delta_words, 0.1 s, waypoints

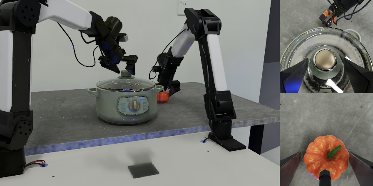R 103 302 1179, -18 84 52, 94 0 33, 89. L -56 149 953, 37 72 59, 85 0 -53, 70. Camera 334, 0 24 97, 100 0 0

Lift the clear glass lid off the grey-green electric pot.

R left 3 down 6 away 5 tipaway 0 close 50 L right 4 down 4 away 8 tipaway 1 tipright 1 close 56
